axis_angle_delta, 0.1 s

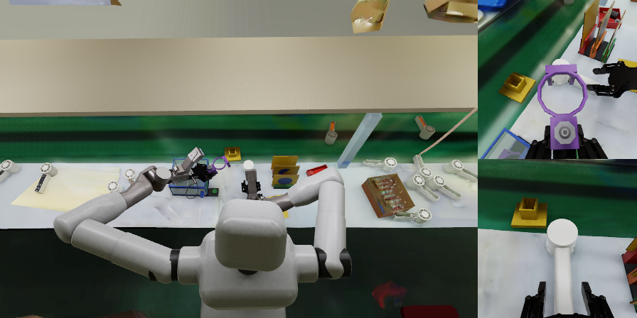R 440 -37 60, 82 3 -57, 5 -100 2, 47. L 444 143 171, 41 -71 -57, -87 -50 0, 30. Camera -139 25 1234, 52 -1 -85, -1 -100 0

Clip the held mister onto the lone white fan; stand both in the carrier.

right position: 1.3 0.1 -0.9; rotation: 0.66 -0.04 0.75 0.7; gripper: 4.8
left position: 0.0 0.0 0.0; rotation: 0.60 0.05 -0.80 0.1; gripper: 0.0
